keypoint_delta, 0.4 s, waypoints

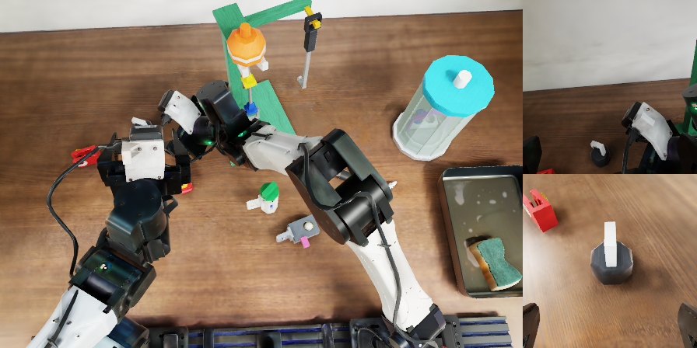R -204 827 424, -82 50 28, 34 3 94, 88. L -191 617 302, -17 19 97, 98 15 15, 87. Camera 890, -1 93 36, 100 1 0

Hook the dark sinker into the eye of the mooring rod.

R471515512501503501499497502 L500500500505502501496500500
